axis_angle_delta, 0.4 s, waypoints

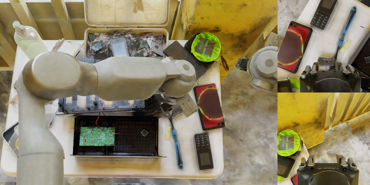R 491 -333 127, 31 -16 -94, -46 -89 0, 59. L 392 -97 30, -4 -10 -99, -49 87 -7, 45. Camera 89 40 1244, 29 -1 -96, -4 -100 0

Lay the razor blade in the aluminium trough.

right position: 0.0 0.0 0.0; rotation: -0.68 0.70 -0.22 0.5; gripper: 6.0
left position: -0.5 0.5 1.5; rotation: 0.36 0.78 0.51 0.7; gripper: 0.0
